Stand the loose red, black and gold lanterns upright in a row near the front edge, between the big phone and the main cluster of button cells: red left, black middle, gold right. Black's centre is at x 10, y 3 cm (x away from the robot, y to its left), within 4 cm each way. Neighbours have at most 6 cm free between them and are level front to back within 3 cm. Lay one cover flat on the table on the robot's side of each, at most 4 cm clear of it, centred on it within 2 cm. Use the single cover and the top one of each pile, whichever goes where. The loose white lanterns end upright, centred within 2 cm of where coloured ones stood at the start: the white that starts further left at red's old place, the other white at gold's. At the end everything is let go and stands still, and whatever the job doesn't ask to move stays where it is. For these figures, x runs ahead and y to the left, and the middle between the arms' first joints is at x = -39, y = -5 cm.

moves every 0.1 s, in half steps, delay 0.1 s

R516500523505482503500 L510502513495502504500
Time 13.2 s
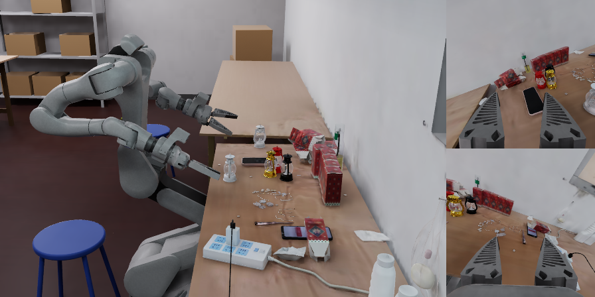C520 R500660625591540486500468405119e345619670 L517655760593537492479532408119e383592826

R532502544512464509500 L518502524490502510500
R553496565514448512494 L520506532487502513500
R567490579514438515494 L520506532487504513500e460514475
R578486586512434519492 L529508546487504515492e466524476
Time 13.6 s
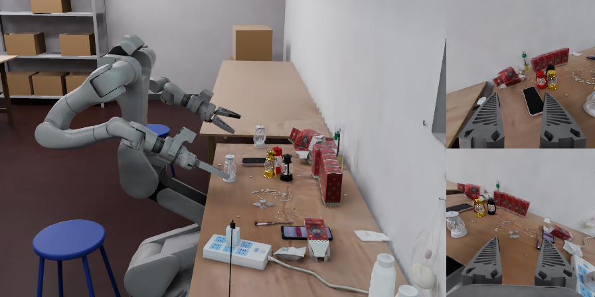C520 R505662637586548516530478407115e357634654 L521656764590542486474524406119e380590825

R583486587507434522495 L538504559484504518492
R589484588497438528492 L540502560485506520492
R590484592487442533495 L538506559488508520500
R579480562478462527495e745418356 L540508558492512519493e550500525
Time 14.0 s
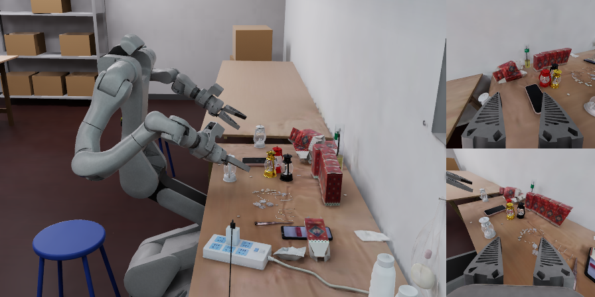C520 R518663659557561555572495430105e398649617 L528657776583552478468509406107e380592824

R571478539472478522500e713400399 L540508560495514519495e559492527
R557476508474490513500 L539506563498514517493
R550470502481496505500 L535510561500516516500
R538480513482498509500e599362432 L531514562503516513493
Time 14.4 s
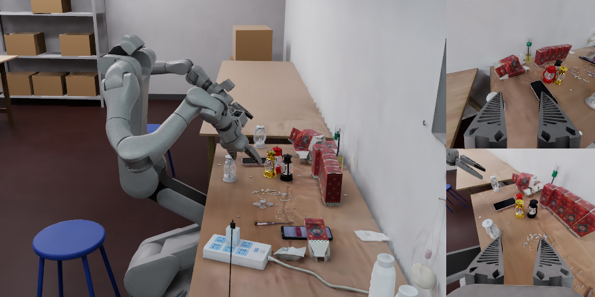C520 R527663671536576554584499445101e436633598 L535659788572561468459501409098e391589829

R537486512477498513500e614342444 L532514567507514512495
R552480521473504514493e638332475 L527514557506512511494
R569468527472510509493e649322505 L524514550505512509500
R583464551469518506493e659344553 L520514545503510508495
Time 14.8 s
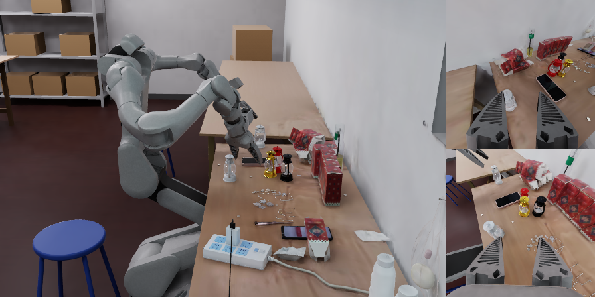C520 R528666678525584547585504448096e453614593 L540662801564568463450500413089e403583833

R592462575469524506500e662368599 L519512541504508505500
R590472605480536500492e633402604 L515512532504506505500
R587484625489546493494e600430599 L511512524502506503500
R575496622502552486493e561468572 L509512521502506503500
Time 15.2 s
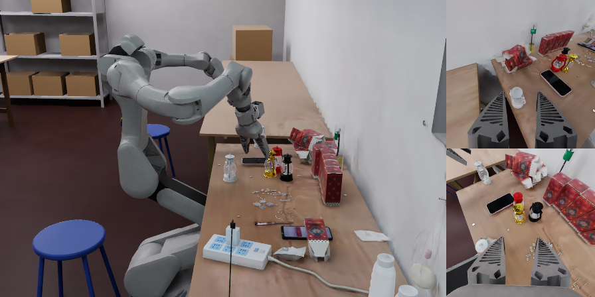C520 R539664691527589536578502438087e473599602 L544664809559571462446500416085e411580834

R564504610511556481500e533500548 L508510519
R539506582514544482500e511516527 L506508511
R514504560513526487500 L505506503
R505508532508510494500 L504504499
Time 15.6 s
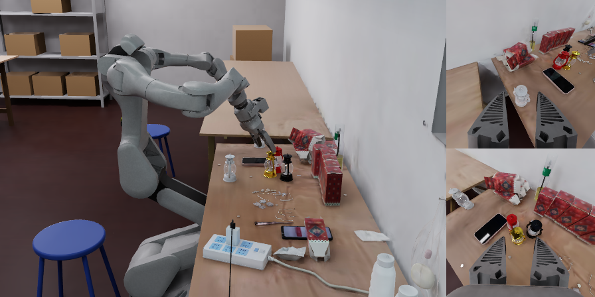C520 R550664709547583530555499416081e479597610 L545665812558572461444500417085e415579834

R498514514 L503504498
R498512504e502482496 L502502496
R498508501e505480496
R506490501
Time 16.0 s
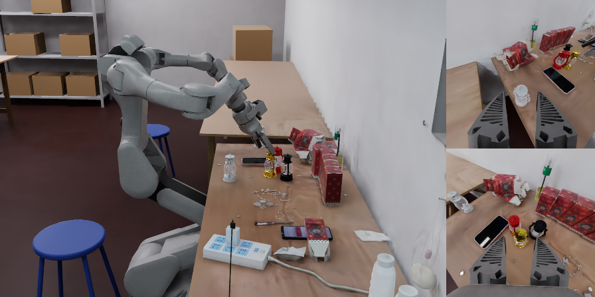C520 R550667712549582530553500415081e479599610 L545666812558572461444500417085e415579834

R501494502
hold
hold
hold
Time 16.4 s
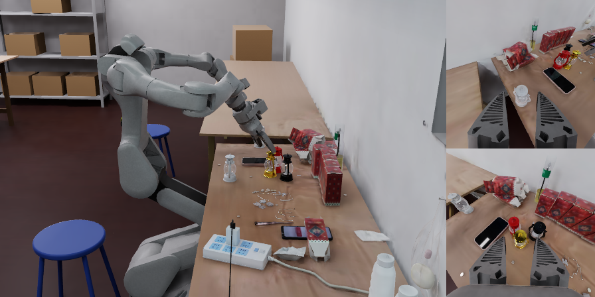C520 R550666712549582530553500415081e479598610 L545666812558572461444500417085e415579834

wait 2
R508518504
R517536509
R520550515500500503495
R519552518500500503495e510506523
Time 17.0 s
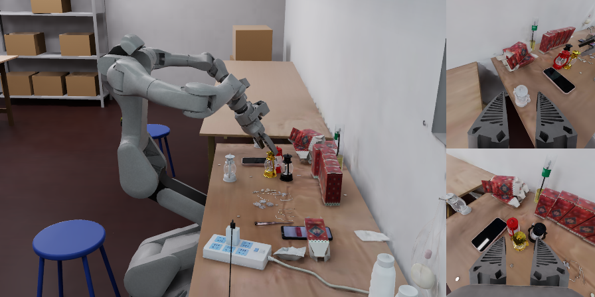C520 R553669713550581530553500415080e479599612 L546666812558572461444500417085e415579834

R515542513500500500494e508500517
R517522512
R511510507500500500490
R502508503498500501490
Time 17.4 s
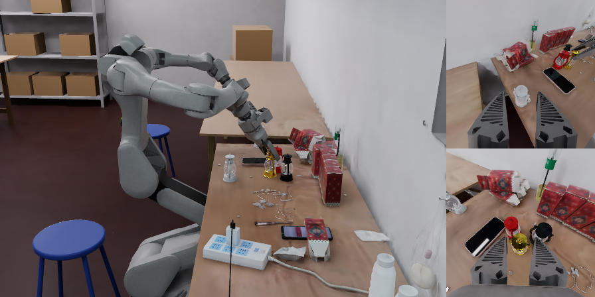C520 R556676715549581531552500415072e481600615 L546666812558572461444500417085e415579834

R498506501498500501490
R496506501500498500490
R496504498500498500490
R496506498498500501490
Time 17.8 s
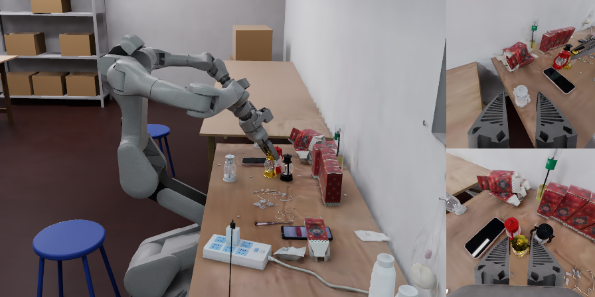C520 R557676716549581531552501415055e481600615 L546666812558572461444500417085e415579834

R497506500498500501490
R497504500500500500490
R496504498500500500495
R497504500500500500495
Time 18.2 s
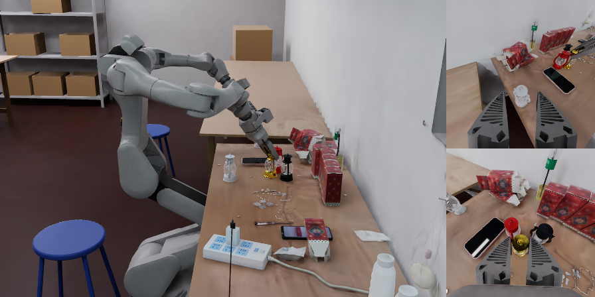C520 R557676716549581531552500415049e481600615 L546666812558572461444500417085e415579834

R498484497498500501495
R498464497498498501505
R488444479499492498500
R482432461502488496500
